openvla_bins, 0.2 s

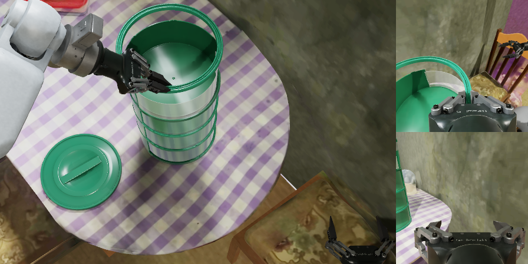R 351 189 1124, -1 -77 64, 100 0 1, 102. L -59 -91 1027, 76 26 59, 3 90 -44, 11. Camera 1317, 0 -42 -91

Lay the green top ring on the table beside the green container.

125 125 124 128 125 122 242 117 117 132 128 118 104 0
